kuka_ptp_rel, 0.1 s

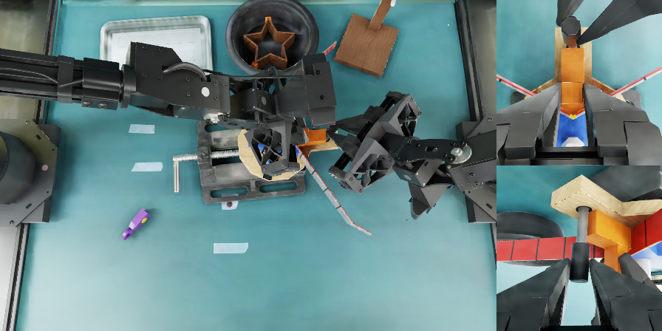R joints 11 -11 48 -56 40 -90, 46 -128 126, 45 49 -74, -78 62 -6, 13. L joints 5 19 8 2 27 -4, 46 -76 111, 6 -58 -81, -99 -10 0, 16. Camera -139 0 674, 23 2 -97, 0 -100 -2

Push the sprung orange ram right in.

R: PTP_REL {A1 0.13, A2 0.30, A3 0.20, A4 -0.52, A5 -0.17, A6 0.79}
R: GRIP(0.0)
L: PTP_REL {A1 -0.05, A2 0.00, A3 0.01, A4 0.06, A5 0.00, A6 -0.10}
L: GRIP(0.0)
